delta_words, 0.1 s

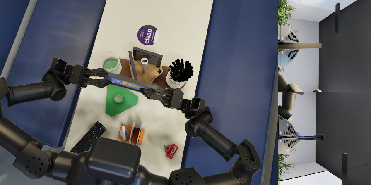R 15 896 172, -83 -53 19, 23 0 97, 4. L -121 860 204, 84 -50 -19, -22 0 -98, 14. Camera 1259, -1 98 17, 100 1 0

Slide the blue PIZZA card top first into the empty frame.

R right 0 tipaway 0 close 4 L right 1 down 1 near 1 tipaway 0 close 14
